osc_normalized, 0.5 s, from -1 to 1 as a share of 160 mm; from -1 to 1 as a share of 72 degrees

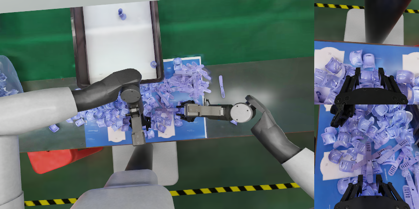R 272 -205 67, 6 71 -70, 100 -9 0, 26. L 204 -38 60, -62 -3 -79, -5 100 0, 36. Camera 305 -104 774, 0 -1 -100, -8 -100 1

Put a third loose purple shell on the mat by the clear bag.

[0.000, 0.000, 0.000, 0.000, 0.000, 0.000, 0.25, -0.043, 0.000, -0.015, -0.001, 0.010, 0.066, -0.04]
